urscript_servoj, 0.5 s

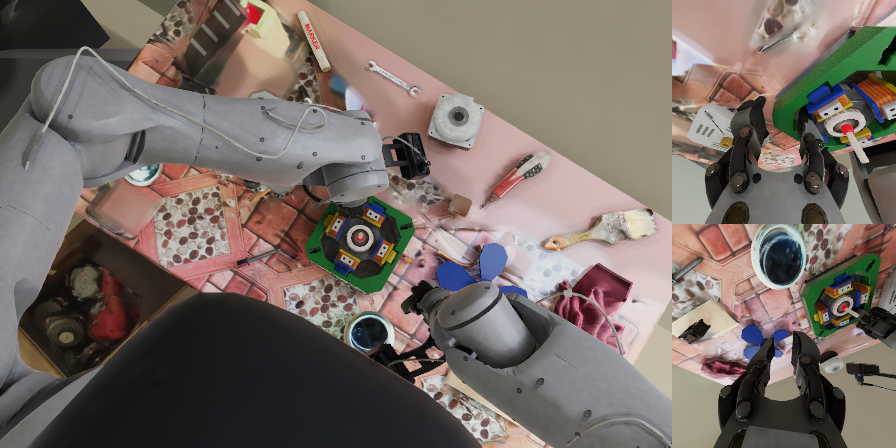R joints 7 -53 -35 -116 -84 -46 20, 285 -86 130, 3 20 -98, 35 91 20, 23. L joints 24 -68 5 -75 19 15 -63, 385 103 37, 2 -1 -100, -67 -74 -1, 40. Camera 198 8 1078, 13 8 -99, 54 -84 0
servoj([0.1287, -0.9268, -0.6143, -2.0230, -1.4683, -0.7984, 0.3509]) # right
rq_move(206) # right
servoj([0.4154, -1.1853, 0.0856, -1.3138, 0.3389, 0.2668, -1.0973]) # left
rq_move(170) # left

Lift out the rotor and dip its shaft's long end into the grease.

servoj([0.0737, -1.2282, -0.5389, -1.8005, -0.9172, -0.7056, 0.7270]) # right
rq_move(209) # right
servoj([0.3518, -1.0174, 0.0652, -1.4995, 0.3164, 0.2645, -1.1612]) # left
rq_move(168) # left
